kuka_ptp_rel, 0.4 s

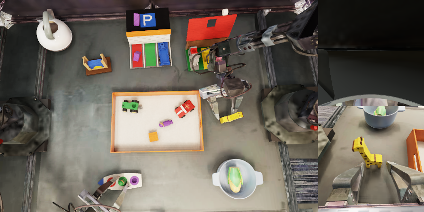R joints -36 25 36 37 82 -162, 8 -239 33, -85 -17 -50, -20 98 1, 49. L joints -60 42 12 66 89 -146, -200 120 33, 74 -62 -27, 64 76 0, 31. Camera -108 -17 725, 22 1 -98, -4 -100 -2

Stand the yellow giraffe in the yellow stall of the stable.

R: PTP_REL {A1 -4.71, A2 -10.10, A3 0.91, A4 -0.16, A5 5.02, A6 8.16}
R: GRIP(35.9)
L: GRIP(31.2)
